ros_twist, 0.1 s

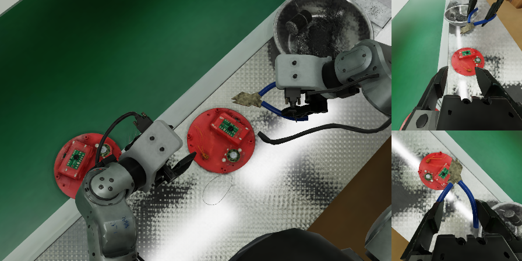R 228 -275 87, 43 34 -84, 71 -70 8, 56. L 284 -89 95, 1 -83 -55, -100 4 -8, 52. Camera 126 24 729, 23 -22 -95, -68 -73 0

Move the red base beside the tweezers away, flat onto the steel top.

right_twist: {linear: {x: 0.005, y: -0.050, z: 0.000}, angular: {x: 0.02, y: -0.01, z: -0.35}}
right_gripper: {position: 0.015}
left_twist: {linear: {x: 0.036, y: 0.040, z: -0.010}, angular: {x: 0.03, y: 0.01, z: 0.17}}
left_gripper: {position: 0.052}
